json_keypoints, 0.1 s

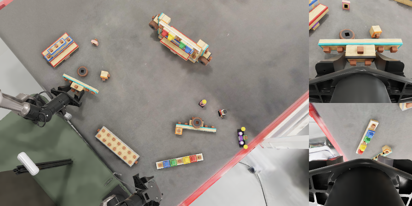R 197 -348 213, 55 -12 -83, 23 97 1, 71. L 212 219 70, 76 13 -64, 34 -92 21, 63. Camera 304 -226 1498, 10 10 -99, 74 -68 0
{"right": {"points": [130.8, -333.5, 312.3, 186.3, -392.3, 212.5, 207.5, -303.4, 213.8]}, "left": {"points": [120.9, 202.7, 146.2, 226.0, 180.7, 78.5, 198.0, 257.0, 61.2]}}

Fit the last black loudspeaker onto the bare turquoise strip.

{"right": {"points": [130.8, -333.5, 312.3, 186.3, -392.3, 212.4, 207.6, -302.9, 213.9]}, "left": {"points": [120.5, 206.9, 139.9, 223.3, 195.4, 69.7, 199.3, 259.9, 58.6]}}
